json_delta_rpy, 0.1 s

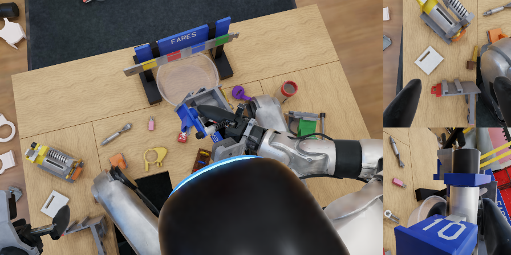R 255 -50 362, 75 61 -28, 52 -27 81, 30. L 188 320 345, 49 -14 -86, -15 -99 7, 78. Camera 118 34 942, 21 -9 -97, -38 -92 0

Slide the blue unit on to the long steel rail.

{"right": {"position": {"x": -0.2, "y": -0.4, "z": -0.3}, "grip": 0.00}, "left": {"grip": 0.94}}
